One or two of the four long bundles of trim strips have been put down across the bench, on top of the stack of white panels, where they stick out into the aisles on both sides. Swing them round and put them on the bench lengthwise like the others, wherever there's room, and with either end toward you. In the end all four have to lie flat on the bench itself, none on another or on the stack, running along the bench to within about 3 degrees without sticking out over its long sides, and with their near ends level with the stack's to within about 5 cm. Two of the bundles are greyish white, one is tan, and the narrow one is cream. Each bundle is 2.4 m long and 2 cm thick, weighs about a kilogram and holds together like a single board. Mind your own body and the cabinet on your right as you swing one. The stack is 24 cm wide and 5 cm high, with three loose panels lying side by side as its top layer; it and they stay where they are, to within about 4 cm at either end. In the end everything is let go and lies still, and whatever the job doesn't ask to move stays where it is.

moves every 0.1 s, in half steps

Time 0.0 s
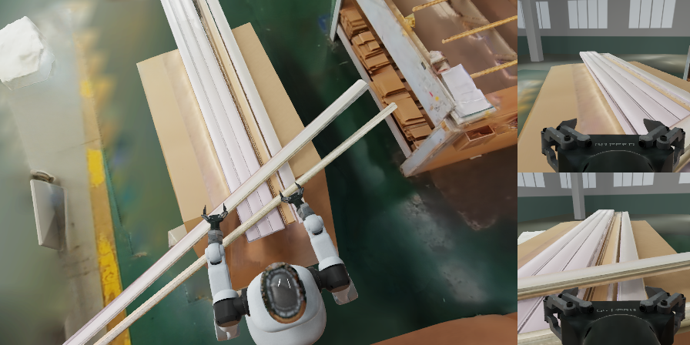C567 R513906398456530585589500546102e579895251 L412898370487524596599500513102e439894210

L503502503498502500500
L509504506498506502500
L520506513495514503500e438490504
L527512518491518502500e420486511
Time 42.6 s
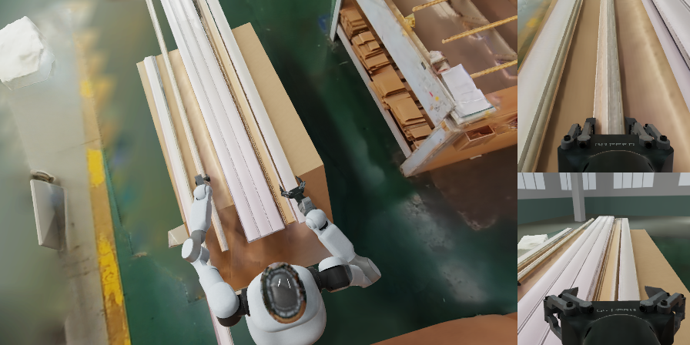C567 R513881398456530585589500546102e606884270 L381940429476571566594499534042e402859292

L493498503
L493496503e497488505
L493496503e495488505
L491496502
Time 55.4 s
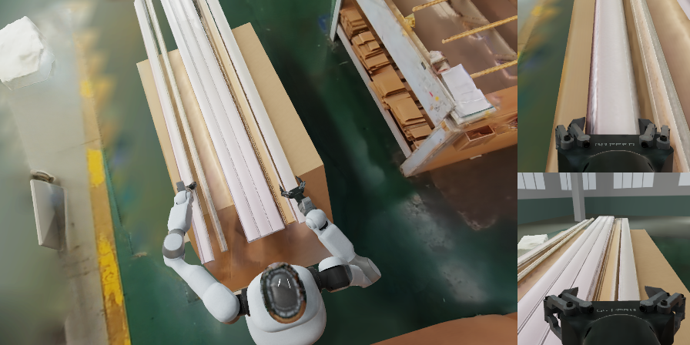C567 R513881398456530585589500546102e606884270 L358936414478577561594500533078e385831292

L471498530
L475504519
L480514508
L483518502
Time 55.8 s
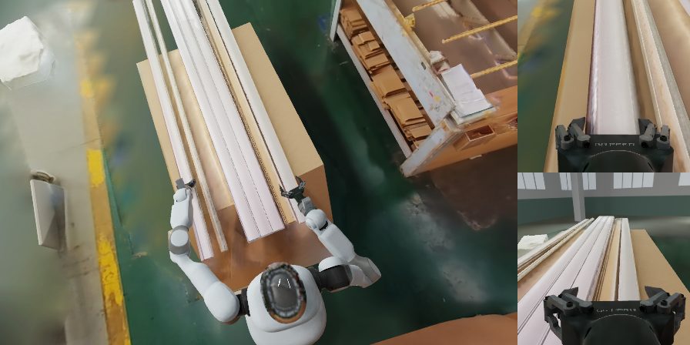C567 R513881398456530585589500546102e606884270 L356938418478576561594500534078e389834296

L486514499
L486508499
L486502499
L486498499
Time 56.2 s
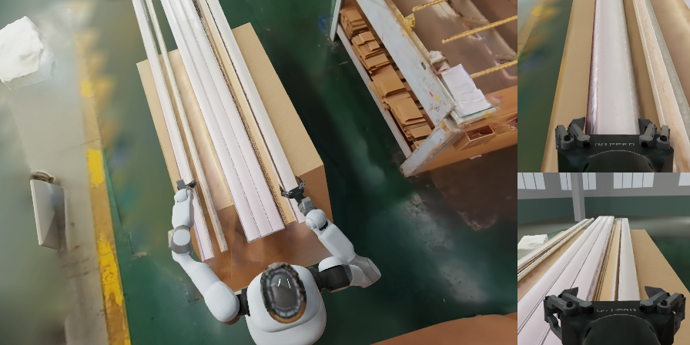C567 R513881398456530585589500546102e606884270 L356941418478576561594500534078e391836297

L486496499
L486496499
L486496499
L488498497
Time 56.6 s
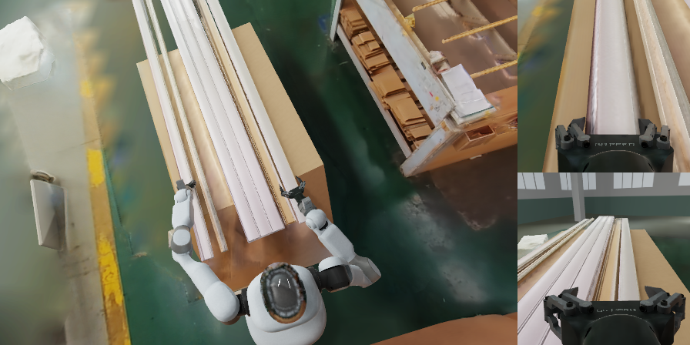C567 R513881398456530585589500546102e606884270 L356941418478576561594500534078e391836297

L492498498
L492498498
L494498499
L494498499
L496498499
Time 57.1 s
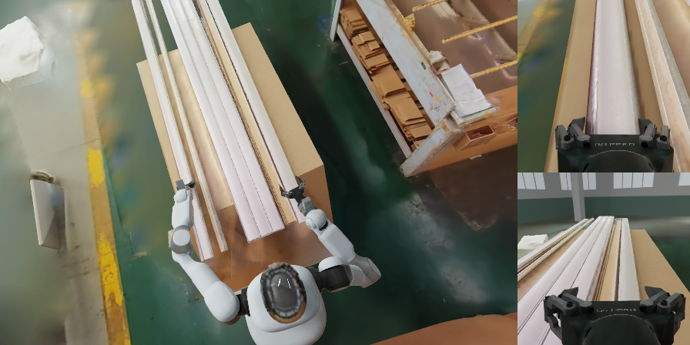C567 R513881398456530585589500546102e606884270 L355941418477576561594501534078e391836296

hold
hold
hold
hold
L502500502500500500525
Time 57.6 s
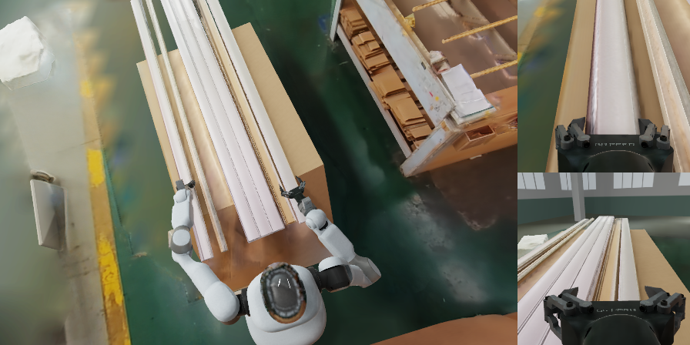C567 R513881398456530585589500546102e606884270 L354941418477576561594501535078e391836296

L502500502500500500525
L504500501500500500522
L516508500498502498508
L516508500
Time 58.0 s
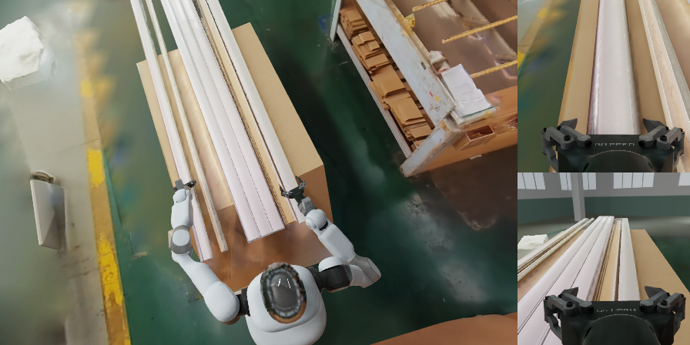C567 R513881398456530585589500546102e606884270 L353940418476575561593501536101e391836296

L510506500
L507506497
L505496497
L502486498
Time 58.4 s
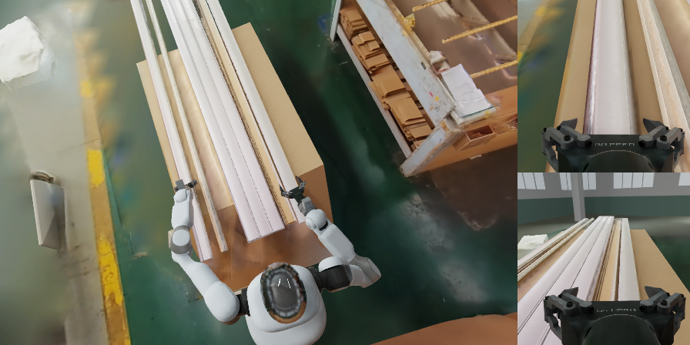C567 R513881398456530585589500546102e606884270 L355940417477576561594501535101e390835296

L501470496
L504462493
L512444476
L522426466
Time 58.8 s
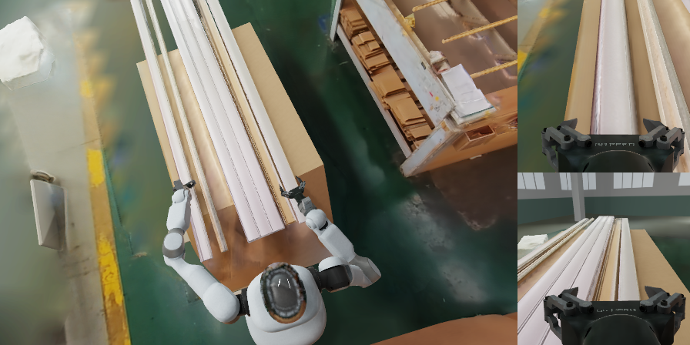C567 R513881398456530585589500546102e606884270 L354931413475576560593502537101e383828290

L533418452
L546424443
L550438433
L547446435e459476419
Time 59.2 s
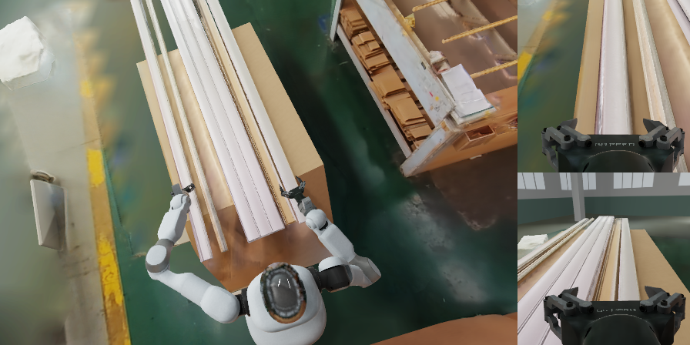C567 R513881398456530585589500546102e606884270 L359917401475576560593501537101e372818275

L541458446e470488434
L534466457
L525476473
L516482483
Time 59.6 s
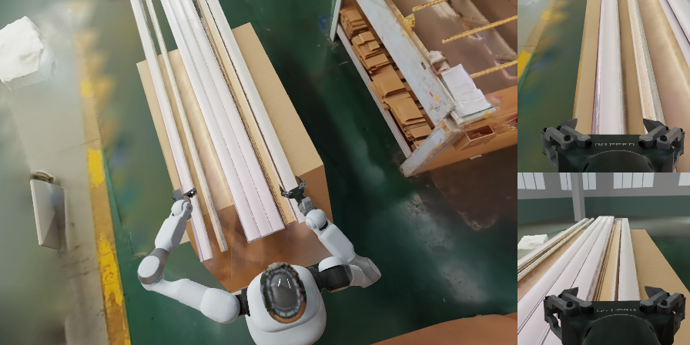C567 R513881398456530585589500546102e606884270 L364911393476576561593501536101e368816265

L508490494
L502494498
L500496502
L498496502
L498496500
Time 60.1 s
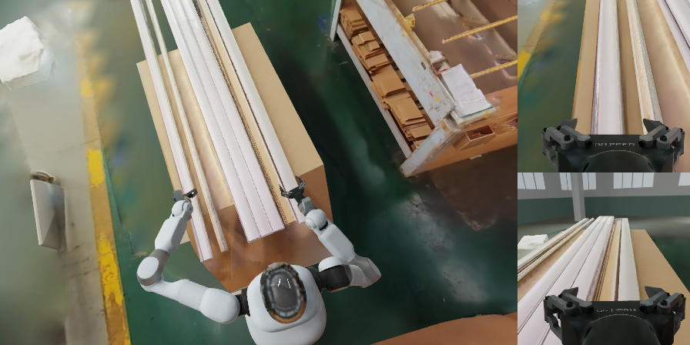C567 R513881398456530585589500546102e606884270 L364911392477576561594501535101e367816265

hold
hold
hold
hold
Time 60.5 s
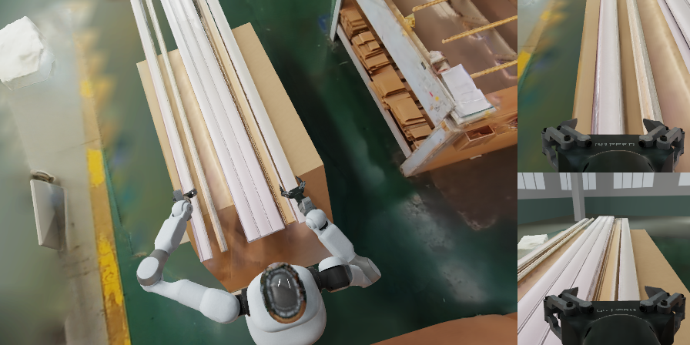C567 R513881398456530585589500546102e606884270 L364911392477576561593501535101e367816264

hold
hold
hold
hold
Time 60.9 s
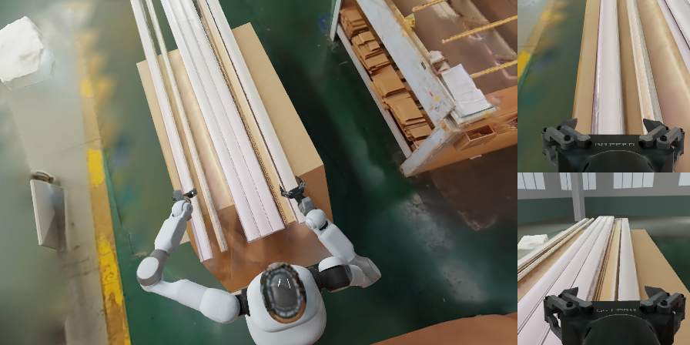C567 R513881398456530585589500546102e606884270 L364910392477576561593501535101e367816264

hold
hold
hold
hold
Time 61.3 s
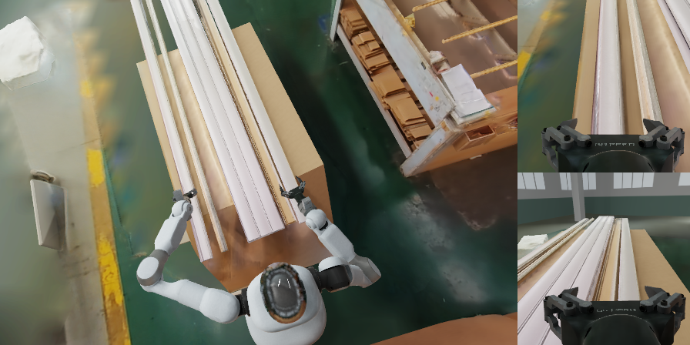C567 R513881398456530585589500546102e606884270 L364910392477576561593501535101e367816264

done
